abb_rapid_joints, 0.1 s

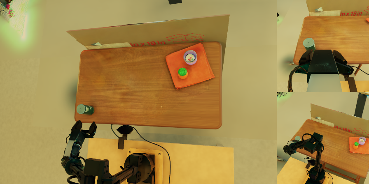R joints 86 -5 49 -65 65 127, 141 203 106, 79 -1 -61, -2 -100 -1, 50. Camera 145 -252 879, 15 31 -94, 4 -95 -30
MoveAbsJ [86.2,-5.3,49.5,-64.5,64.9,127.1], vmax, fine, tool0;
g_MoveTo 50.5;

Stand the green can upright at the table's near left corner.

MoveAbsJ [86.0,-6.9,50.7,-63.7,64.5,126.9], vmax, fine, tool0;
g_MoveTo 51.6;
